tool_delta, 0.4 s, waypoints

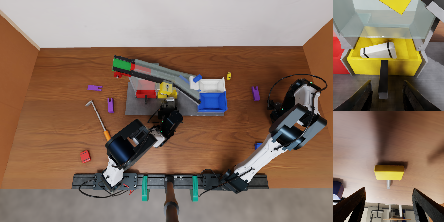R 554 846 206, 12 87 -48, 97 -1 24, 58. L 2 843 334, 1 38 93, 100 1 -1, 38. Camera 891, -1 95 32, 100 1 0

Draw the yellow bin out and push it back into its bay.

R500500500500500500501 L495497511499499501499
